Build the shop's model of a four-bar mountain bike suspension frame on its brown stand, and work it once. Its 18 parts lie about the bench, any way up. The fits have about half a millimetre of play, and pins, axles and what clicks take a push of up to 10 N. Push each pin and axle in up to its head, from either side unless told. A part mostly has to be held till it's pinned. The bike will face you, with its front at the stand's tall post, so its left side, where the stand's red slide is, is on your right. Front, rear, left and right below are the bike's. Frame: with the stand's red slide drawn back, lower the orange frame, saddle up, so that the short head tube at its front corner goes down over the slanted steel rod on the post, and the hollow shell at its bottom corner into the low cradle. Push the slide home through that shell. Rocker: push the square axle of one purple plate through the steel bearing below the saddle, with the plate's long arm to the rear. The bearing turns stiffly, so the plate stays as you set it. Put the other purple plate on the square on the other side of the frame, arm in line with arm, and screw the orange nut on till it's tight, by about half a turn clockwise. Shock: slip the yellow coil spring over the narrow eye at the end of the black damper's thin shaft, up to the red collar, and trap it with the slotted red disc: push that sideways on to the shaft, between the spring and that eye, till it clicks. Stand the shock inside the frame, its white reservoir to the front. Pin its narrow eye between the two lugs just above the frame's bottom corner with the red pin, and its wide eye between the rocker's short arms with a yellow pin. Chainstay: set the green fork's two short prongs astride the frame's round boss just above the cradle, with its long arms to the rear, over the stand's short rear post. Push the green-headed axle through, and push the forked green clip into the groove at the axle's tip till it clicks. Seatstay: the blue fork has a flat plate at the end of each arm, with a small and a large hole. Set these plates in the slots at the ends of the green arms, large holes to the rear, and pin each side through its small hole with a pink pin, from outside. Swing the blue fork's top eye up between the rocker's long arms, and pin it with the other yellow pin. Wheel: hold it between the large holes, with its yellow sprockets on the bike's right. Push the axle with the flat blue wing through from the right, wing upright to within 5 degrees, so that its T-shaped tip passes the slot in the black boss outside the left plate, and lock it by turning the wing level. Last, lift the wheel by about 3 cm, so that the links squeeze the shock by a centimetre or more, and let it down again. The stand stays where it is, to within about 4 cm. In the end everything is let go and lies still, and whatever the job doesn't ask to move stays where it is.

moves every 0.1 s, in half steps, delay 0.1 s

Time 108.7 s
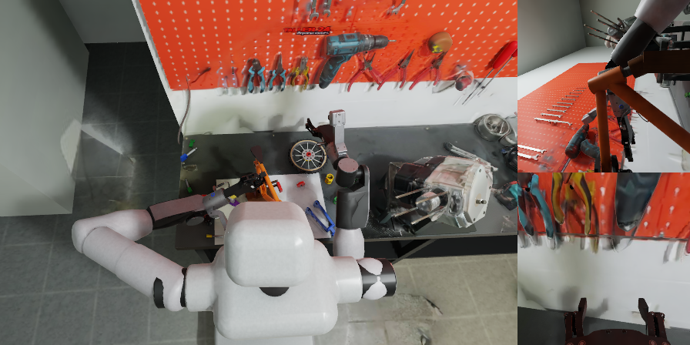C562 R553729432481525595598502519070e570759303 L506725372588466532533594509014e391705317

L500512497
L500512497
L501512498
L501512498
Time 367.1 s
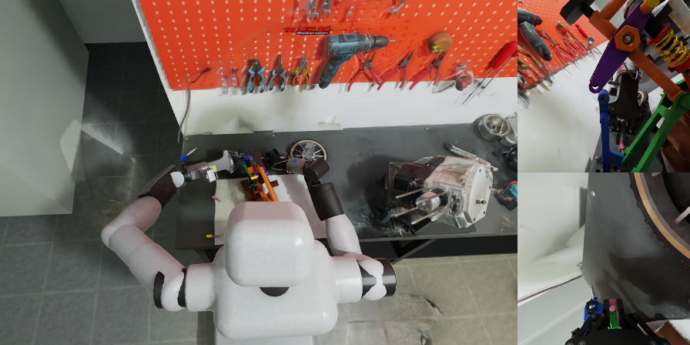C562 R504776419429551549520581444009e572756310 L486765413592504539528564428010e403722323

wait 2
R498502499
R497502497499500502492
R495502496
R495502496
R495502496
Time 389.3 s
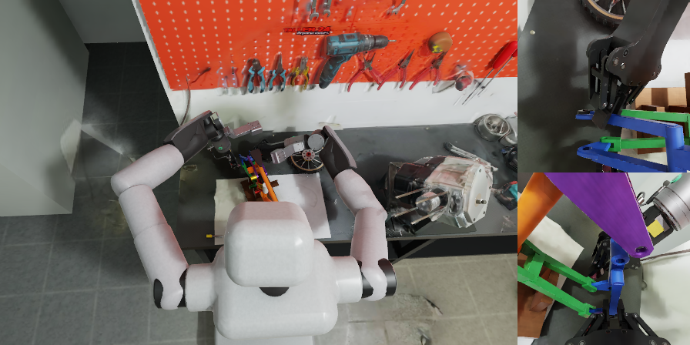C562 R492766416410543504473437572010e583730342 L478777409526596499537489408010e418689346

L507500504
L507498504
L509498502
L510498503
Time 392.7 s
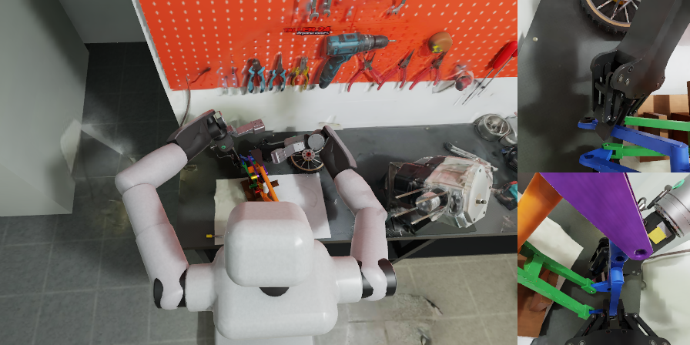C562 R492766416410543504473436572009e583730342 L481777411526596500537490408018e419688346

L482432490500502497500
L470452473505506491500
L464492449507508485500
L461514434504510483500
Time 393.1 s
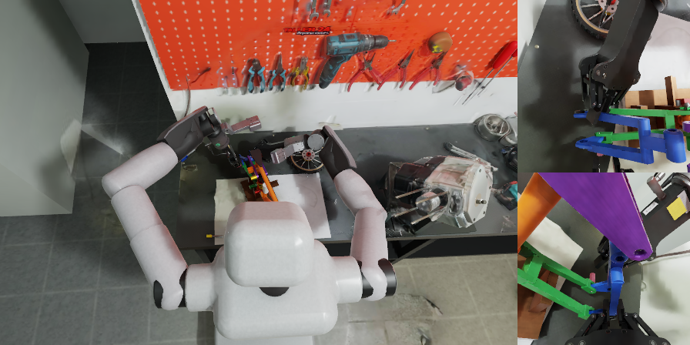C562 R491766416410543504473436572009e583730342 L477769405533594501532490406019e411686340

L464514434504510483500
L464514434504508483500
L464514434504508483500e437526429
L464516434504510483505e442526426
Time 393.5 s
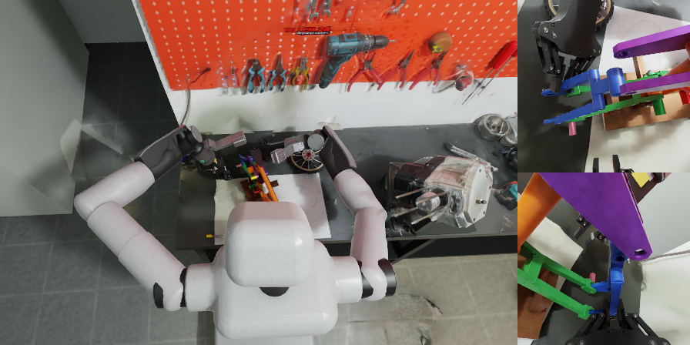C562 R491766416410543504473436572009e583730342 L470771392545589502524490403019e396689327

L468514432502510481505
L464514434504508483500
L464514434504508483500
L464516431503508484500
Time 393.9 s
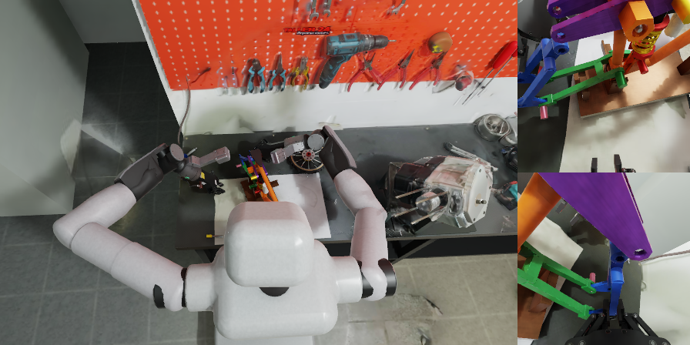C562 R491766416410543504473436572009e583730342 L465773381556583502516491402023e388692314

L462516433503508484500
L464516431503508484500
L464518431503508484500
L465516432504508483500
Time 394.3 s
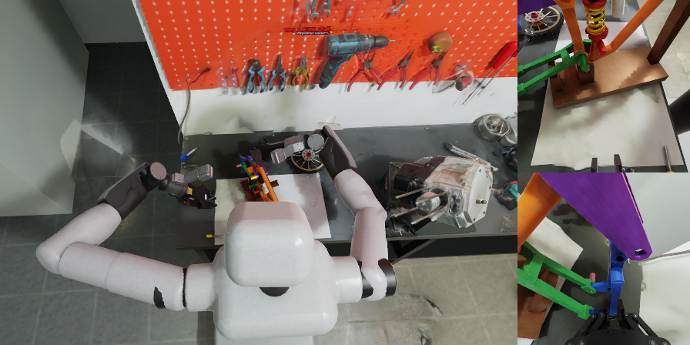C562 R491766416410543504473436572009e583730342 L457776366567574500507494400023e382692300

L462516433503508484500
L464518431503510484500
L466516438503508484500
L473514460499504492500
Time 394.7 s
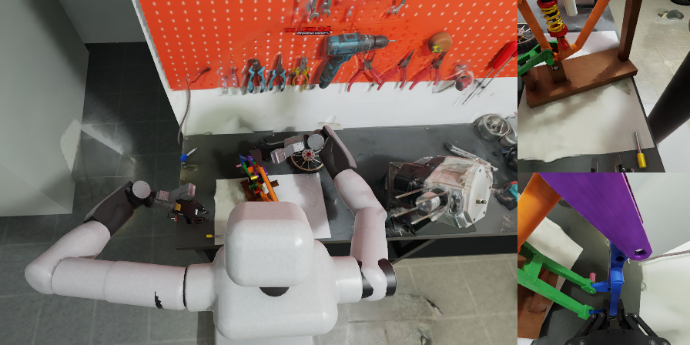C562 R491766416410543504473436572009e583730342 L451778353577564498499498400023e380692291

L480512468499502494500
L483508468502504491500
L481510466501504493500
L483508473499502494500
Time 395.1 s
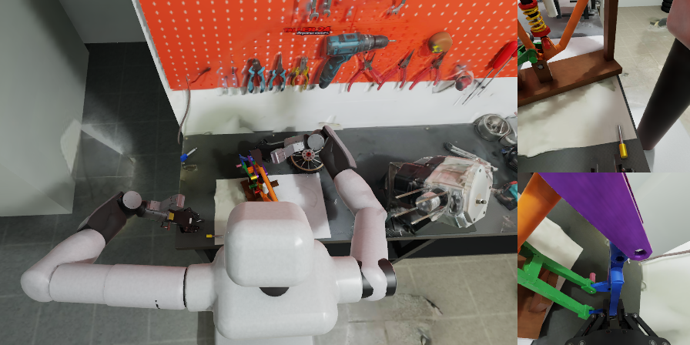C562 R491766416410543504473436572009e583730342 L448779348580561496496499400023e380692287

L487506479
L490506481500502497500
L491504482
L488506483500502497500
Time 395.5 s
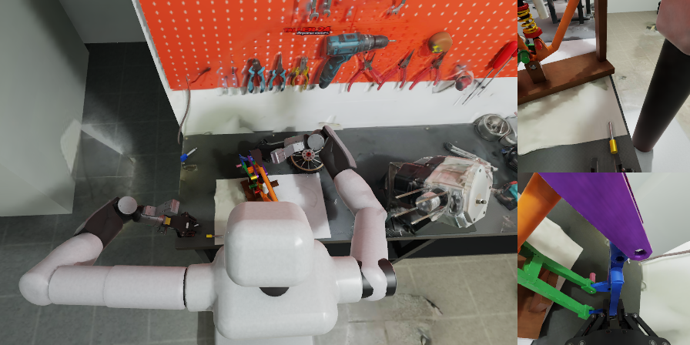C562 R491766416410543504473436572009e583730342 L446780344581558495494500400023e380692286

L490506484501502496500
L490506484
L493504489
L497502495
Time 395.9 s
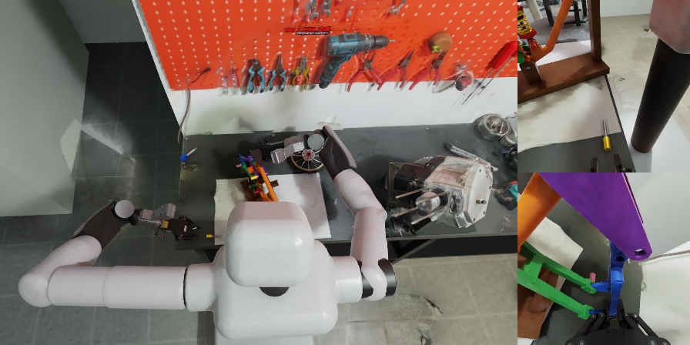C562 R491766416410543504473436572009e583730342 L445780342583556495493501400023e380691285

L498502496
L498502496
L498502496
L498502496
L498502496
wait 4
L515512497500498497500
L527520496498494496500
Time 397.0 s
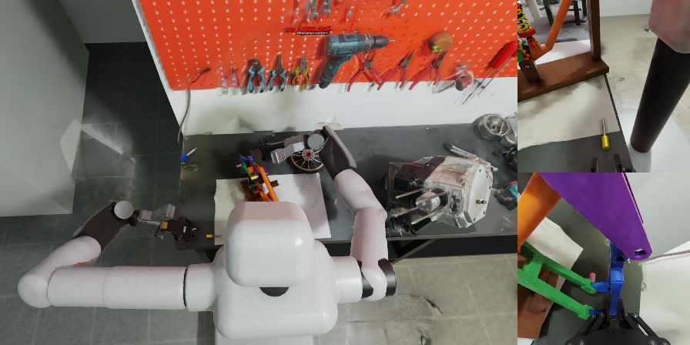C562 R491766416410543504473436572009e583730342 L445781342583556496494501400023e380692285

L528522492497494497500
L524516494
L517510496500498497500
L516508500
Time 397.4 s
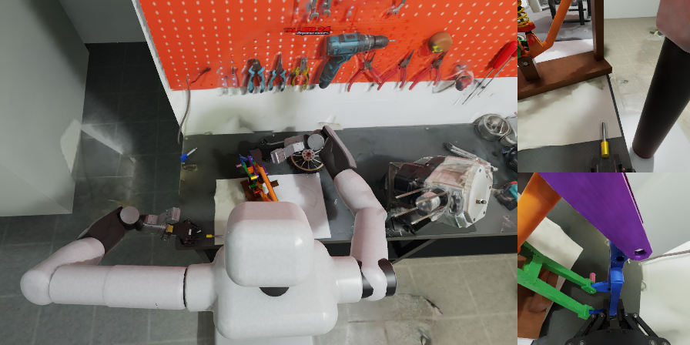C562 R491766416410543504473436572009e583730342 L449785341584554498498500400023e380693287

L514508499
L516508500
L516508500
L513508500
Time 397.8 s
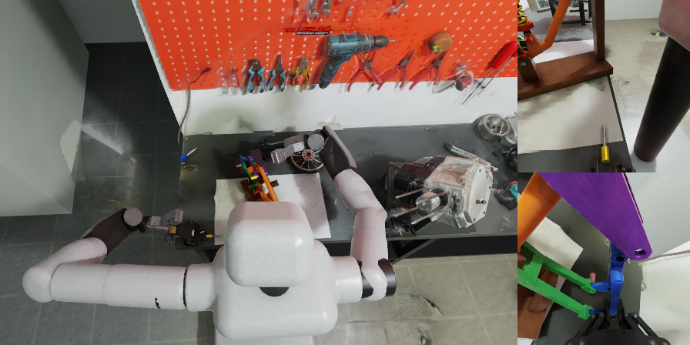C562 R491766416410543504473436572009e583730342 L452787341584554499498500400023e380693288

L510506500500500500488
L507504501500500500488
L506502499500500500481
L504500498500500500486
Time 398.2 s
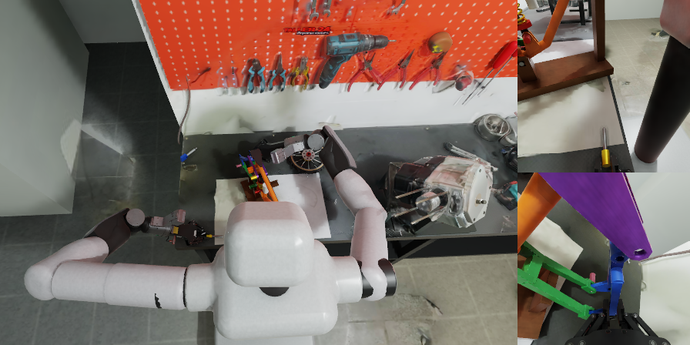C562 R491766416410543504473436572009e583730342 L453787341584554499498500400011e380694289

L503500500500500500490
L502500501500500500490
L502500501500500500490
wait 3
L502472501
L502444501
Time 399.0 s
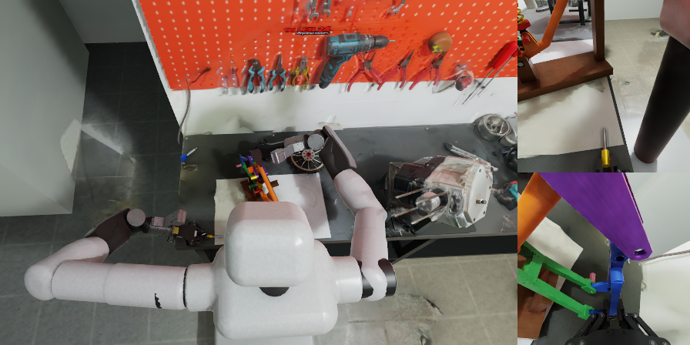C562 R491766416410543504473436572009e583730342 L453787340584554498498500400010e380693288

L514430540511492499490
L530430574518486500490
L538430586523486501490
L538432586523486501490
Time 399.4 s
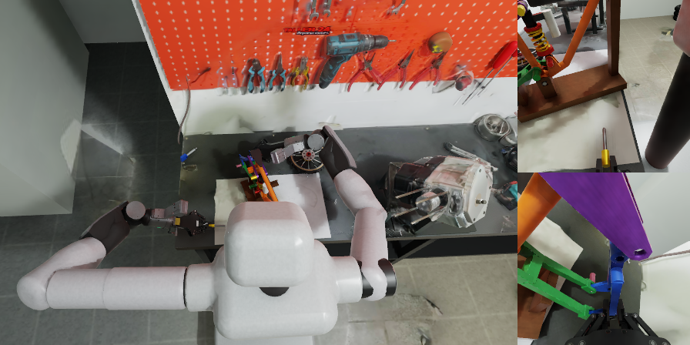C562 R491766416410543504473436572009e583730342 L458773352583555510506509401010e380691284

L539434584523486501490
L539434584524488499490
L542432584523488498490
L542434584521486499490
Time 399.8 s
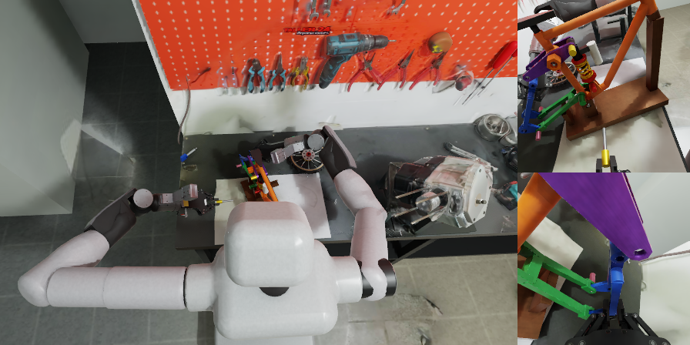C562 R491766416410543504473436572009e583730342 L465760370581552528517524405010e380691286

L542432581523488501490
L542432581523488501490
L542432581521488499490
L545432581521488499490
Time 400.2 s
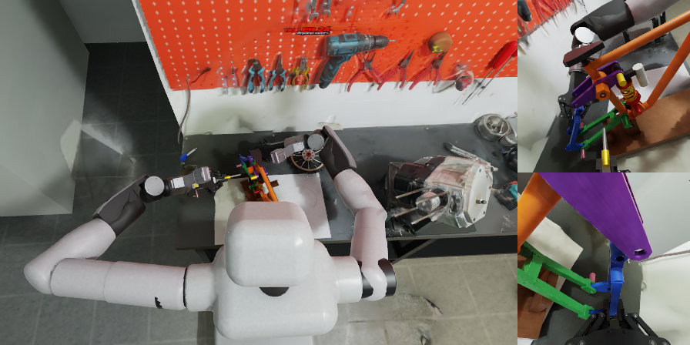C562 R491766416410543504473436572009e583730342 L472749385577548542526537411010e380691292

L527458549513494500490e505516525
L512484510e502514504
hold
hold
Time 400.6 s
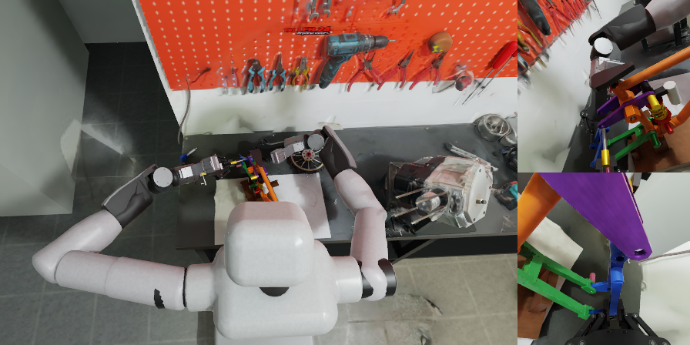C562 R491766416410543504473436572009e583730342 L476742393575545548529544415010e381693297

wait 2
R502500501500502503492
R503500500
R503498500500502503492
R501496498500504503492
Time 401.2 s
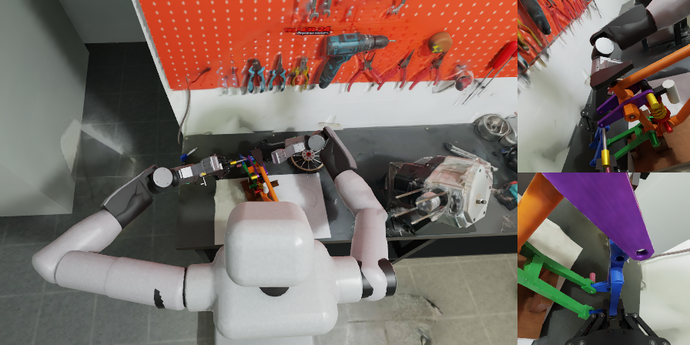C562 R492766416409542505474436573009e583731341 L476742393575545548529544415010e381693297

hold
R501496498500502503492
R499490502502502504492
R499486502505500504492
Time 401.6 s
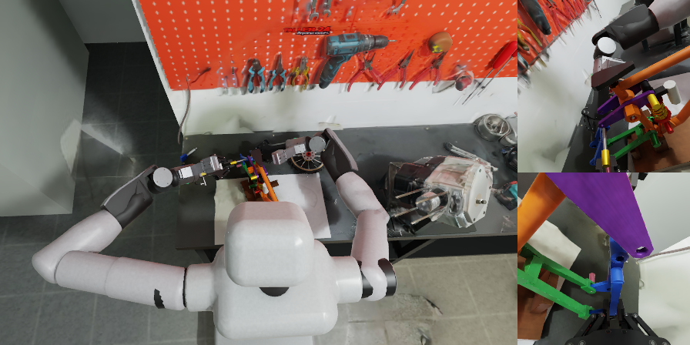C562 R492766415409540507477436573009e585731340 L476742393575545549529544415011e381693297

R499486502
R499492502
R497494500
R497494500
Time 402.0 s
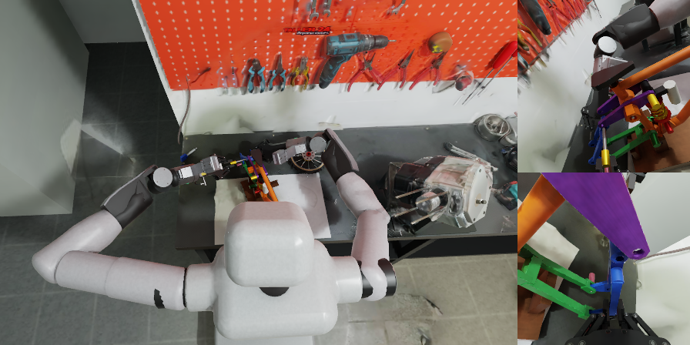C562 R492765416409540507477435572009e585732339 L476742393575545549529544415011e381693297

R497494500
R497494500
R497494500
R497496500
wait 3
R500496500
R499496502502502501492
R499496502
R502500501500502503492
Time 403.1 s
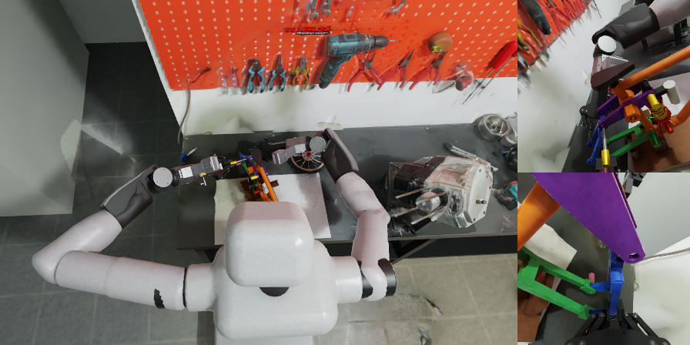C562 R492764416408539508478433571009e585732339 L476742393575545549529544415011e381693297

R502496501
R502490501503502503492
R502486501
R502488501504500501492
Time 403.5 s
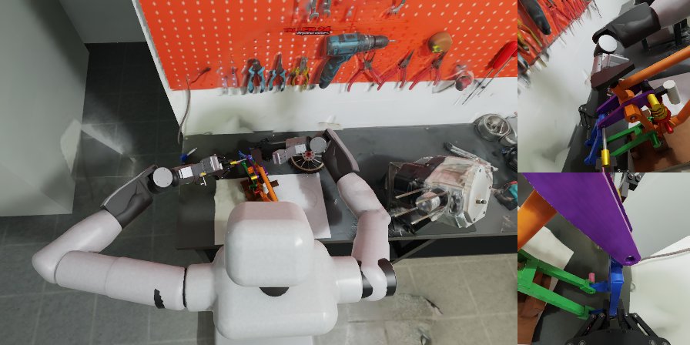C562 R492762416408537509480432570009e586732339 L476742393575545549529544415011e381693297

R502488501506500502492
R502486501
R502494501
hold
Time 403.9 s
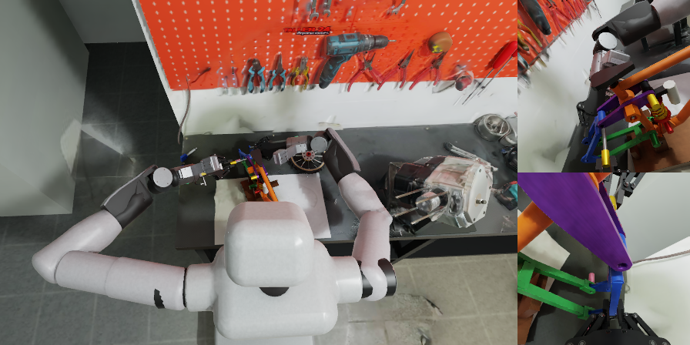C562 R492759416407536510481430568009e587732339 L476742393575545549529544415011e381693297

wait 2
L502500501501498496490
L503500503502498491490
L504502501
L505504504
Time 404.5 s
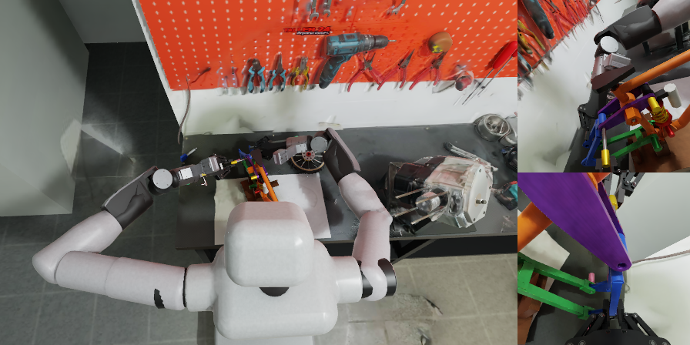C562 R492759416407536510481430568009e587732339 L477742393576541549531543415011e381693297

L506502505
L507500504
L506500502
L504500501
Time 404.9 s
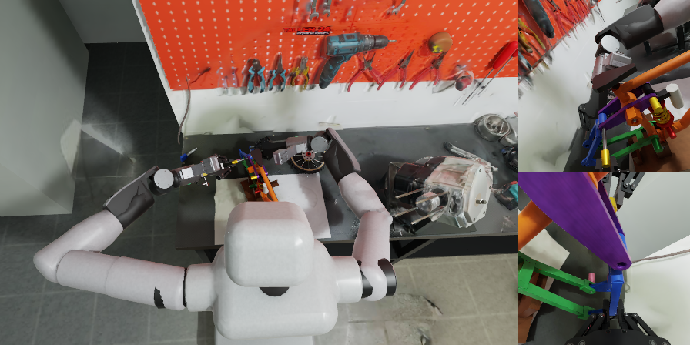C562 R492759416407536510481430568009e587732338 L478742393576542550531543416011e382693298

L506500502
L507500504
L509500502
L509500502
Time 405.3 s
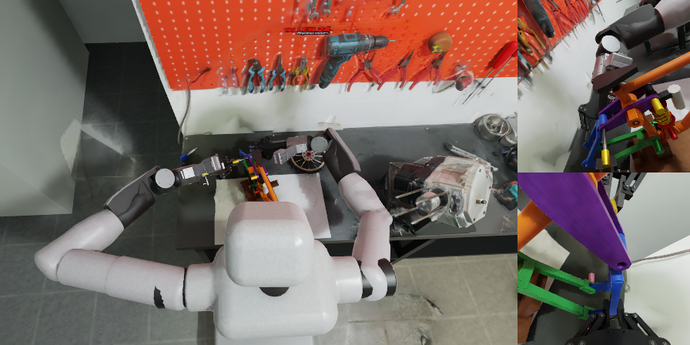C562 R492759416407536510481430568009e587732338 L479743394576542550531543416011e382694299

L512498505
L515498504
L510498503
L510500503
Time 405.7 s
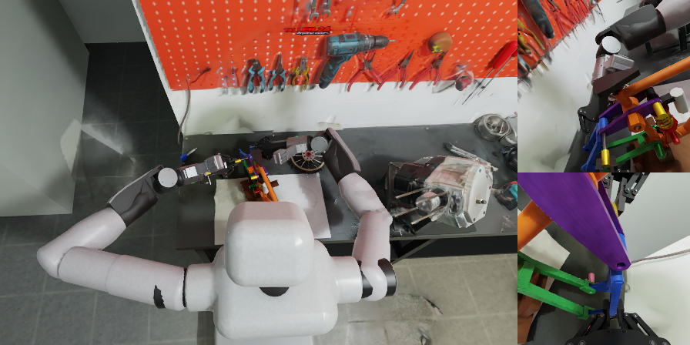C562 R492759416407536510481430569009e587732338 L480743395576542550532543416011e382694300

L515500504
L510500503
L510498503
L515498504
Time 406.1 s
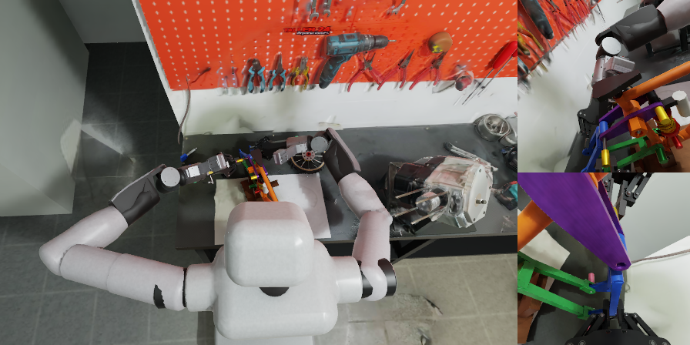C562 R492760416407536510481430569009e587732338 L482743395576542550532543416011e383695302

L510500503
L510500503
L513500503
L510500503
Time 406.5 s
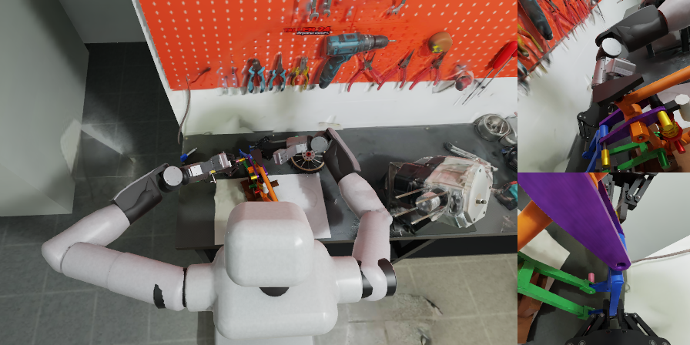C562 R492760416407536510481430569009e587732338 L484743396576541550532543416011e383695303

L504498501
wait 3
L503498500
L504500501
L507500501
L509500502
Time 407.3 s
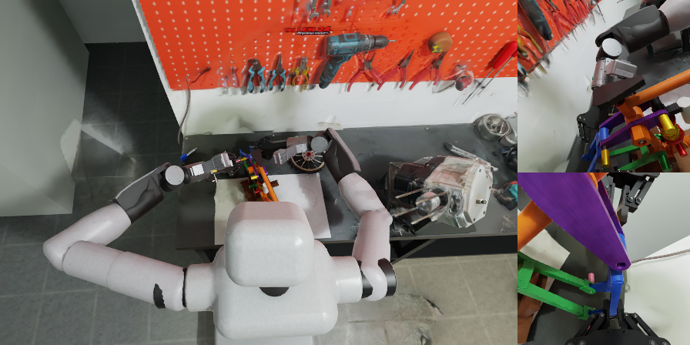C562 R492759416407536510481430569009e587732338 L485742396576542550532543416011e384695304

L509500502
L509500502
L509500502
L509500502
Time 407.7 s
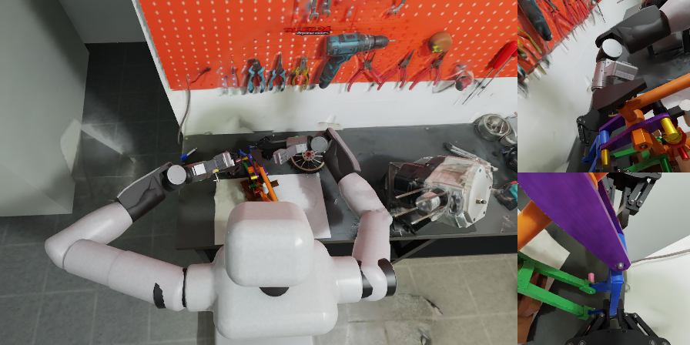C562 R492760416407536511481430569009e587732338 L487742397576542550532543416011e384695306

L507500501
L506498499
L503498500
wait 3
L503500500
L503500500
hold
R498498499503500500514 L503500500500502500514
R498498499503500500511 L503500500500502500511
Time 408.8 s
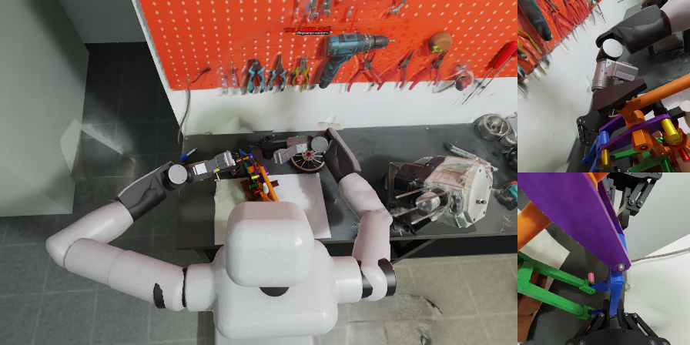C562 R492759417407536511481429568011e588732338 L487742397576542549531543415012e384695305

R529492496499502502508 L480488486502500501508
R562488497497506500500 L455476473
R567492501497506497500 L452476476
R549506504490518502500 L474488491
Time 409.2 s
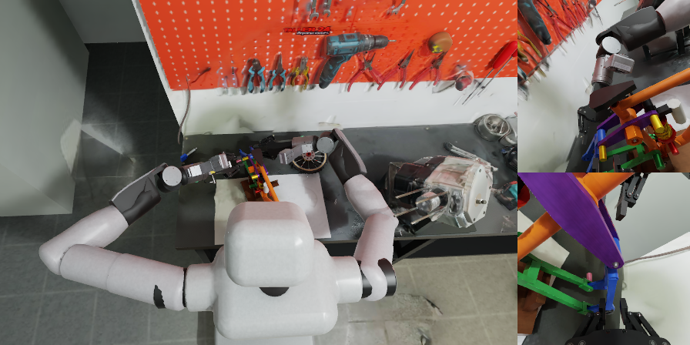C562 R499756415407534512483430569019e593732334 L482739393577542549530544415020e382694301

R539518506484530507500 L492498501
R541528500481532507500
R538528501481534507500
R537526499484534507500
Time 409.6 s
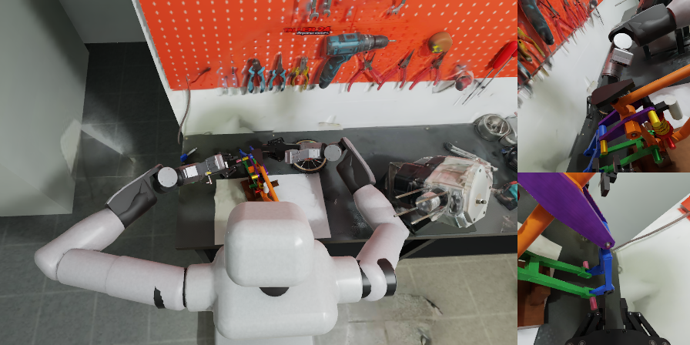C562 R505758417410531530505438578019e600735326 L481739393576542549531544415020e382693299

R535526495484532507500
R535526498481532507500
R534526497481532507500
R532526496482534506511
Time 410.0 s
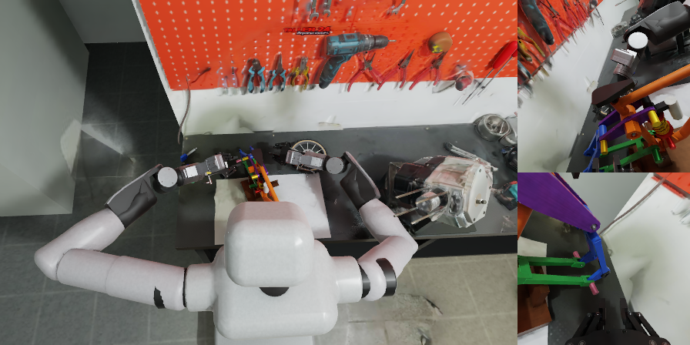C562 R511761418417529547528449581019e605738316 L481739393576542549531544416020e382693299

R532526496482534506511
R531524494482532506507
R531524494482532506500
R529522493484532507500
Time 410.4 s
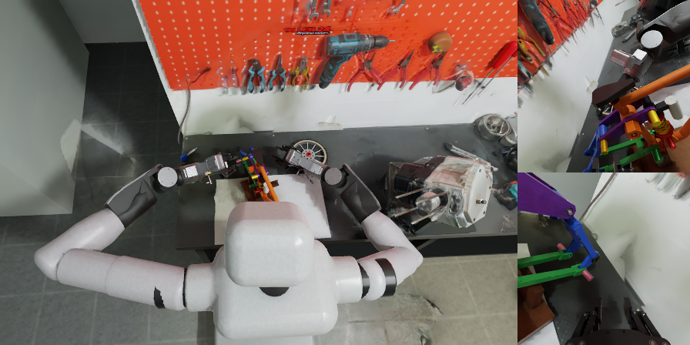C562 R516764418427531561548460578029e607740309 L481739393576542549531544416020e382693299

R529522493482532509500
R526522493481532507500e485526462
R525522495482532506500e477530462
R522520495482532509500
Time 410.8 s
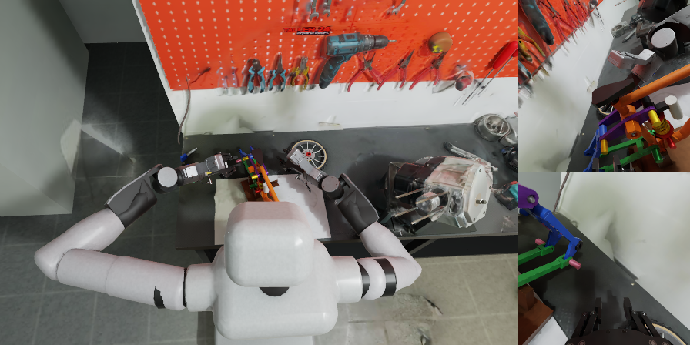C562 R522768417442536573568472568030e605744302 L481739393576542549531544416020e382693299

R524520494482534509500
R524520494482534509500
R519520493484532510500
R521520494485532509500
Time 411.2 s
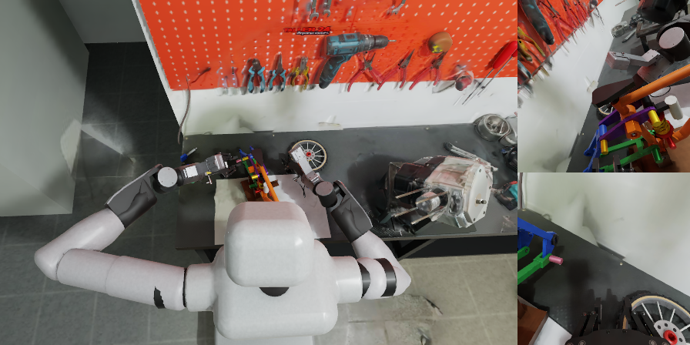C562 R528772417461543582586486549030e597751296 L481739393576542549531544416020e382693299

R518520494482532509500
R509512495488518505500
R507510498492516504500
R517516498489522504500
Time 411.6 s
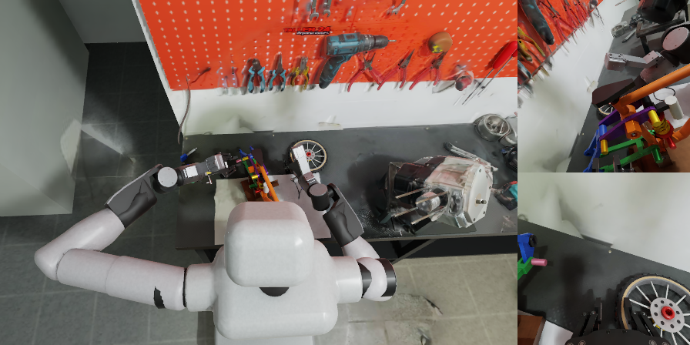C562 R531774417474549583594492533030e589755293 L481739393576542549531544416020e382693299

R508516496489520507500
R505510497495512503500
R505512497493512502500
R513516497490518502500
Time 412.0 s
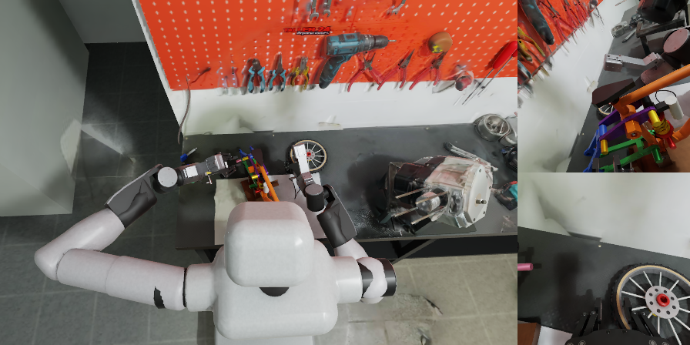C562 R533776416483553583597497522030e581758291 L481739393576542549531544416020e382693299

R507516498491520505500
R505516497492514504500
R503512497495506503500
R504508498
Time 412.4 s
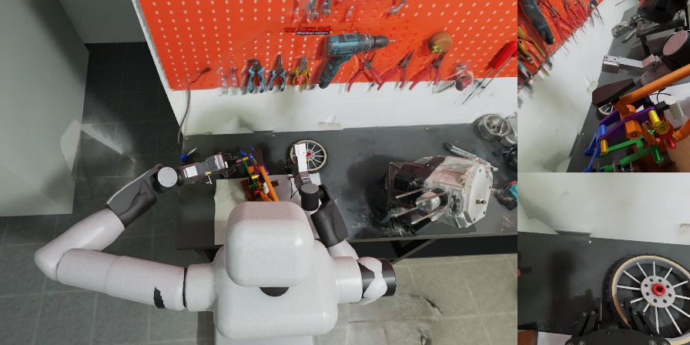C562 R534777416489556582599501513030e575760291 L481739393576542549531544416020e382693299

R504508498
R503508500
R503506500
R503504500
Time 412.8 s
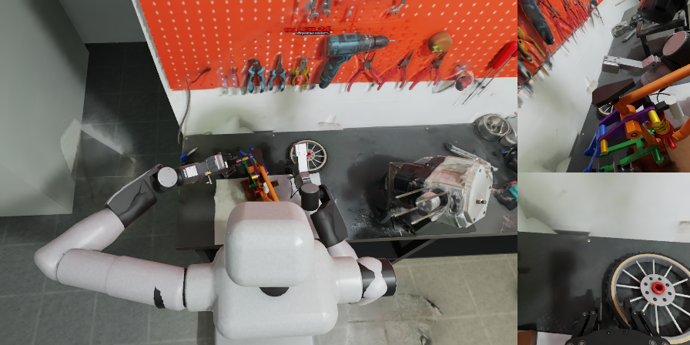C562 R534778416489556582599501513030e575760291 L481739393576542549531544416020e382693299

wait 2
R500514513
R498522524500500497500
R494520526
R492514522
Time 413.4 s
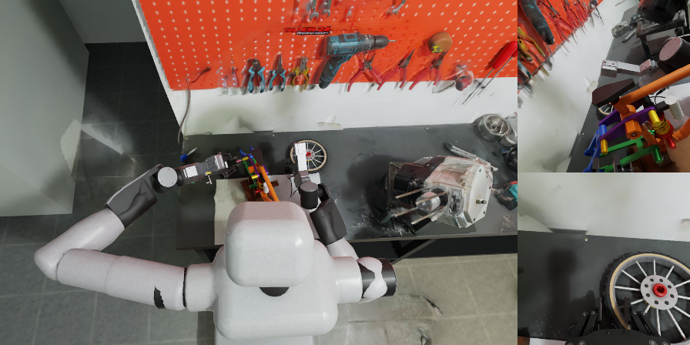C562 R534781419490557582599500512030e574760293 L481739393576542549531544416020e382693299

R496510515
R497508513
R497508513
R497508513
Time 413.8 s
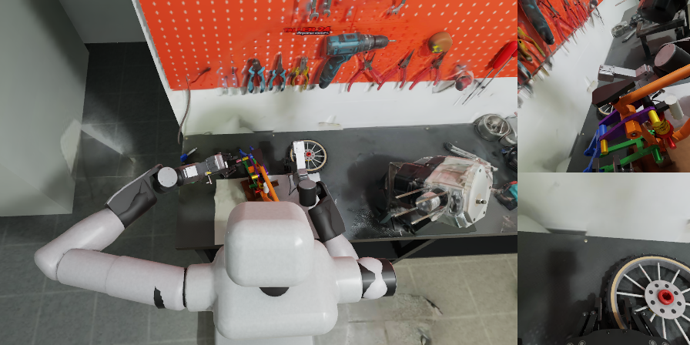C562 R533783422490557582599500512030e574760295 L481739393576542549531544416020e382693299

R495508512
R495506512
R496504507500498500489
R498502506500498500489
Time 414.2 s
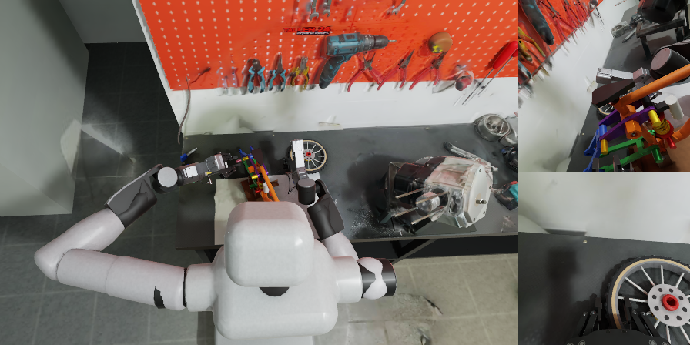C562 R533785424489557582599501512026e573759297 L481739393576542549531544416020e382693299

R500502503498498499482
R502500501498500499486
R502500501501500498481
R500500500501500498481
